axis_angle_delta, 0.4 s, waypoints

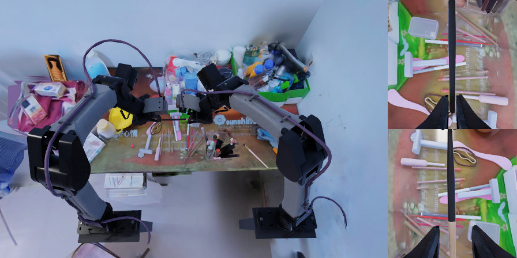R 347 19 148, 1 58 -82, 100 -1 0, 28. L 344 138 149, -1 -56 -83, -100 0 1, 6. Camera -23 13 854, 42 -1 -91, -2 -100 0

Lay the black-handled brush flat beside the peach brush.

right position: -0.4 -0.2 -0.6; rotation: -0.34 0.94 0.06 1.0
left position: 0.1 0.0 0.0; rotation: -0.11 0.93 -0.35 0.3; gripper: 0.0
